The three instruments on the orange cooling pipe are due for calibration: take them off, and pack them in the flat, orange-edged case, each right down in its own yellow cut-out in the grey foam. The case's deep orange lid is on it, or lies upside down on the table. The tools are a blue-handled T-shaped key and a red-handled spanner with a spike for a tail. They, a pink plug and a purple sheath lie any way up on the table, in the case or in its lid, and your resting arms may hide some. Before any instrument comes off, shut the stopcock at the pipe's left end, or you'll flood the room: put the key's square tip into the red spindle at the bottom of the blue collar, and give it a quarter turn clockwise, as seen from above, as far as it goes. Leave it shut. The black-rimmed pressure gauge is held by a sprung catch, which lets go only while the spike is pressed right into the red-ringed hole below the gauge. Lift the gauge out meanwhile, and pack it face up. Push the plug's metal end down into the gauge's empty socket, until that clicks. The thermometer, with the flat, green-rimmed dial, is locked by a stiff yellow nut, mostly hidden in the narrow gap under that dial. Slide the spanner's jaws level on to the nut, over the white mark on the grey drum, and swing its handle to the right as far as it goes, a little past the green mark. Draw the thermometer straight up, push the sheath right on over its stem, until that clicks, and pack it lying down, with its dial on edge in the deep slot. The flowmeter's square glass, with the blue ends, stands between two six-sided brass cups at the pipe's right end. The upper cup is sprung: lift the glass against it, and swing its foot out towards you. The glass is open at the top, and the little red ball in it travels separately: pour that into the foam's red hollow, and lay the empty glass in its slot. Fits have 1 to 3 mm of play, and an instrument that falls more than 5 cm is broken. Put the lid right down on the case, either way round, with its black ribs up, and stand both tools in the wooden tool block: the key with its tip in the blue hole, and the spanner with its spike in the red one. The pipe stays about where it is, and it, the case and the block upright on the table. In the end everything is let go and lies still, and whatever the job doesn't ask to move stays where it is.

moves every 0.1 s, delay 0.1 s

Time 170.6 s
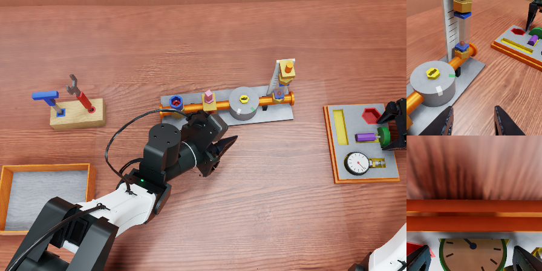C570 R604715331458591498506500400063 L513694323576535555560494421032

hold
R502497499
R504495499
R506491500
R508487501
R512482503
R516477506503500498500
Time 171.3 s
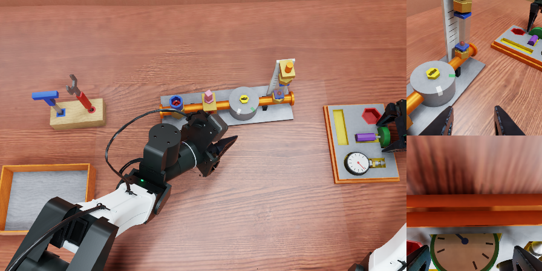C570 R604713330456590495506497400063 L513694323576535555560494421032

R514473508506498496500
R511471509509496493500
R502472509514493489500
R496468510519490484500
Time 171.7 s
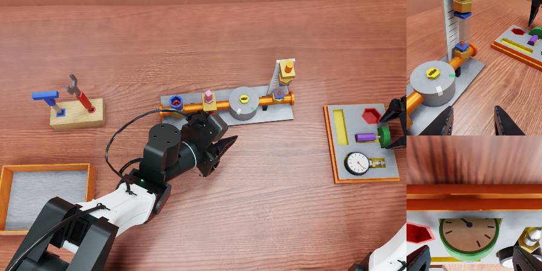C570 R604710331458591498507501400063 L513694323576535555560494421032

R487466508521487482500
R481467505520486482500
R482473503518487482500
R484477501517488481500
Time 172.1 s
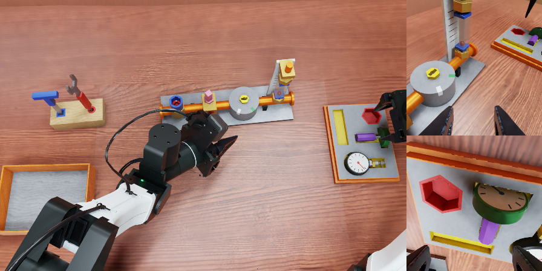C570 R596703335473595516524523406063 L513694323576535555560494421032

R485478502517489481500
R485479502517489481500
R486481502517489481500
R487483502517489481500
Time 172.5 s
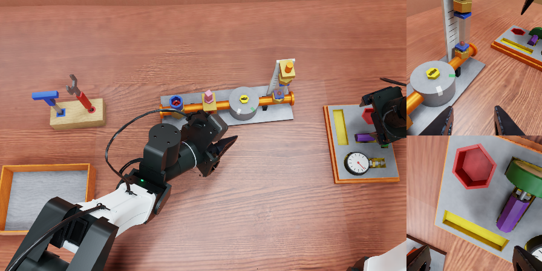C570 R588700336484594529538533414063 L513694323576535555560494421032

R487485502518489480500
R487486502518490480500
R487487502517490480479
R488487503517491480479
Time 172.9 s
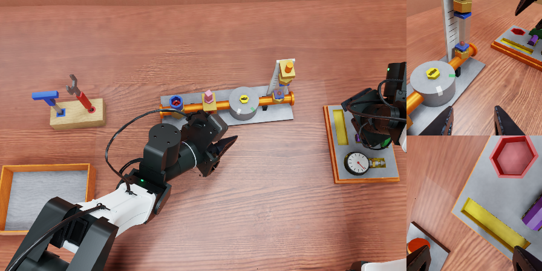C570 R580699337493589546555542427053 L513694323576535555560494421032

R489487503518491480490
R489487503518491480500
R489487503518491480500
R489488504518492480500
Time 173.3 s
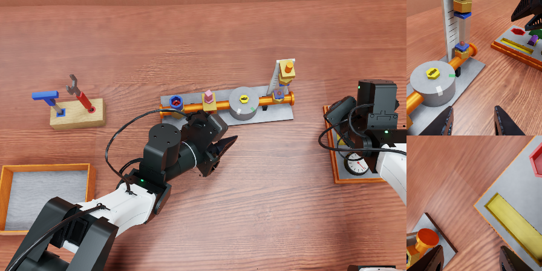C570 R572699339499578562570545444043 L513694323576535555560494421032

R490488503518492480500
R490488503518492479500
R490488503518492479500
R489488504517492479500
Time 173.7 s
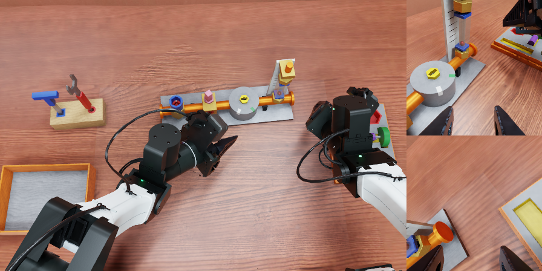C570 R564699340502564577583542463043 L513694323576535555560494421032

R490490504517493479500
R490494504516493479500
R490500502514493478500
R489501502513493478500
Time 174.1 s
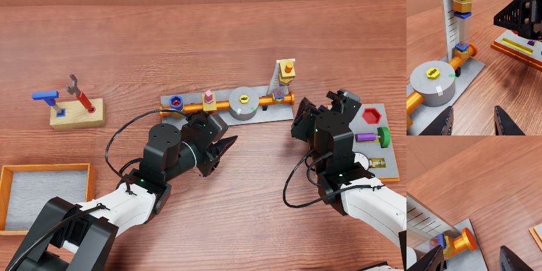C570 R555696342500542591593534485043 L513694323576535555560494421032

R487500502514493478500
R487500503514493478500
R488502502513494479500
R491502502511495481500
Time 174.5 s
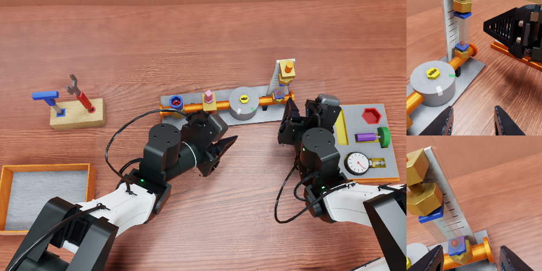C570 R549696343495526596598522499043 L513694323576535555560494421032

R493502502509496483500
R498501502505499487500
R498499502504499489500
R497495503506499491500
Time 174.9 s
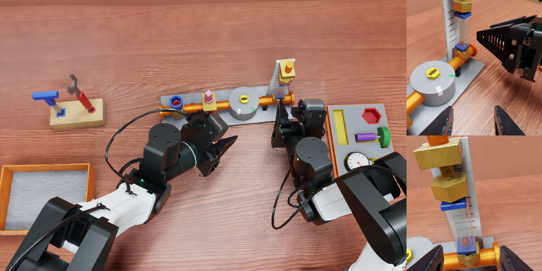C570 R546698343492520598599510506043 L513694323576535555560494421032

R495495503507499491500
R494498503506498491500
R494497504507498491500
R496495505506499493500
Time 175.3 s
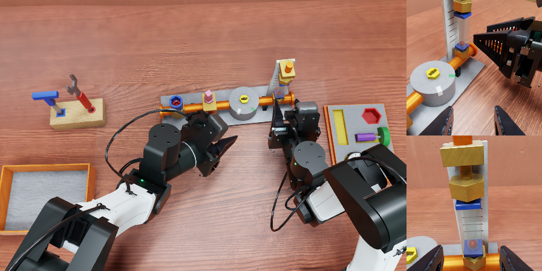C570 R544698343490513599599503510043 L513694323576535555560494421032

R497496504504499495500
R498493505504500497500
R499492505503500498500
R499492505503501498500
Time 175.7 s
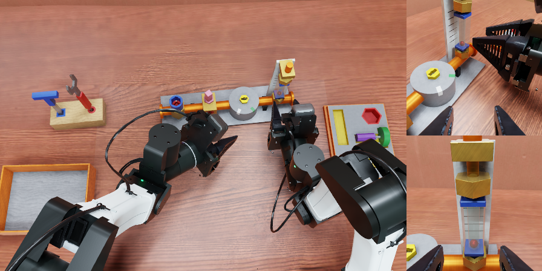C570 R543699343490512599599499511043 L513694323576535555560494421032

R499491505503501499500
R499492505
R499492504
R500494503
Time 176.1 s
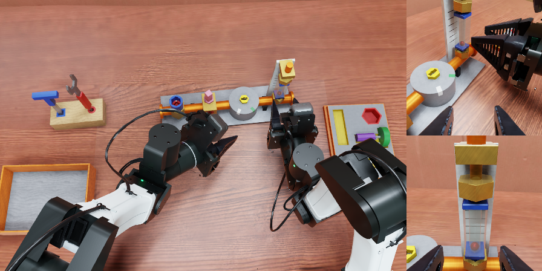C570 R543698344489511599599498511043 L513694323576535555560494421032

R500496502
R501496501
R501497501
R501497500
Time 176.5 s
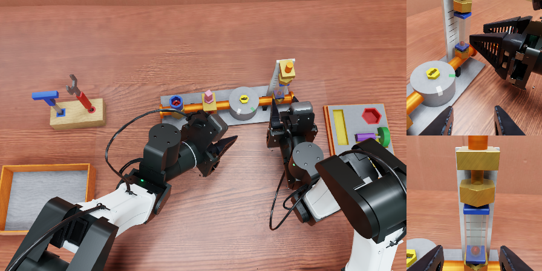C570 R543697344490511599599498511043 L513694323576535555560494421032

R501497500
R501497500
R501497500
R501498500
R501497500
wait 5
R502503505
R503504511499501500500
R503505516
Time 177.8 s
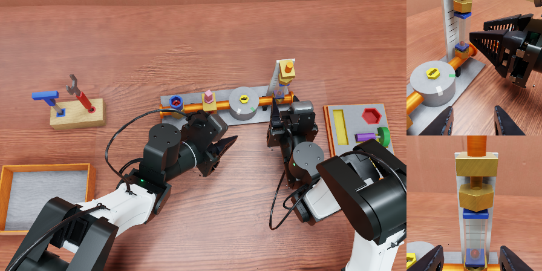C570 R542696345490510599599498510043 L513694323576535555560494421032

R502507516
R502509511
R500513509497499499500
R500516509496499499500
